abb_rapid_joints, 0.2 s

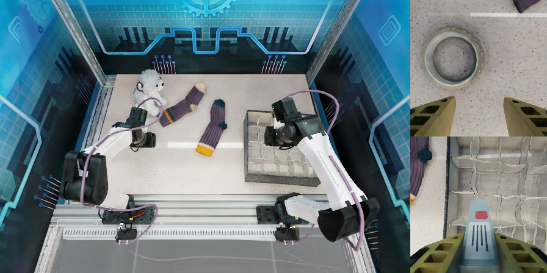R joints 16 65 68 -71 7 17, 236 -256 219, 38 -1 -92, -3 -100 -1, 28. L joints -10 84 48 -34 -5 -9, 303 269 73, 34 4 -94, 2 -100 -3, 49. Camera -174 3 956, 50 0 -87, 0 -100 0
T_ROB_R: MoveAbsJ [16.0,65.3,67.9,-70.7,7.0,17.1], vmax, fine, tool0;
T_ROB_R: g_MoveTo 27.8;
T_ROB_L: MoveAbsJ [-10.0,83.8,47.8,-34.3,-4.7,-8.9], vmax, fine, tool0;
T_ROB_L: g_MoveTo 49.5;

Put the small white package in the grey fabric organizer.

T_ROB_R: MoveAbsJ [15.1,66.7,69.1,-74.4,9.8,20.7], vmax, fine, tool0;
T_ROB_R: g_MoveTo 0.0;
T_ROB_L: MoveAbsJ [-9.7,85.0,46.9,-27.8,-5.8,-11.6], vmax, fine, tool0;
T_ROB_L: g_MoveTo 49.8;
